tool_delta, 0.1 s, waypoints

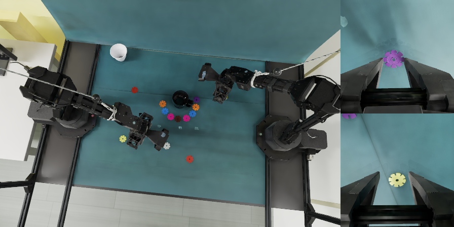R 244 1006 372, -2 100 0, 38 1 92, 41. L -116 1014 176, -1 100 0, -45 0 -89, 31. Camera 1048, 1 97 26, 100 -1 0

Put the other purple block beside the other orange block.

R474506514499498513501 L499414490501507520495
